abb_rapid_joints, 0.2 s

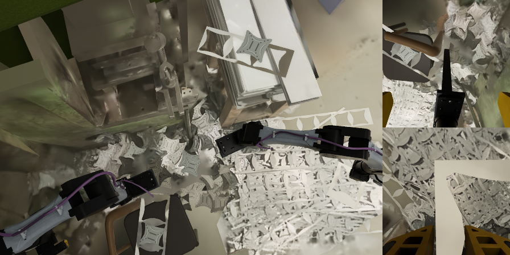R joints -128 144 107 -40 4 13, -330 -650 647, -19 -13 -97, -62 78 2, 23. L joints 97 84 75 -82 0 0, -30 489 870, 0 -1 -100, 99 12 0, 93. Camera -72 17 1759, 19 -8 -98, -41 -91 0
T_ROB_R: MoveAbsJ [-128.3,144.2,106.9,-39.8,3.9,12.7], vmax, fine, tool0;
T_ROB_R: g_MoveTo 23.2;
T_ROB_L: MoveAbsJ [97.4,84.2,75.3,-81.7,0.0,0.2], vmax, fine, tool0;
T_ROB_L: g_MoveTo 93.0;

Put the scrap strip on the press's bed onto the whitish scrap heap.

T_ROB_R: MoveAbsJ [-128.4,144.6,109.6,-40.0,5.9,14.5], vmax, fine, tool0;
T_ROB_R: g_MoveTo 9.0;
